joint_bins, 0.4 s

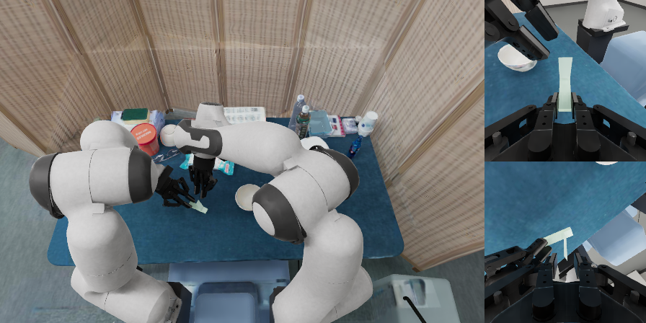R joints 25 17 11 -116 24 109 22, 354 112 181, -53 15 -83, -61 -75 26, 26. L joints -22 16 33 -142 -53 104 119, 343 164 107, -31 -76 -57, -93 38 0, 18. Camera -89 -47 1122, 52 1 -85, 3 -100 1

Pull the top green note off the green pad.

131 132 131 117 132 144 126 78 128 128 128 128 128 128 128 1
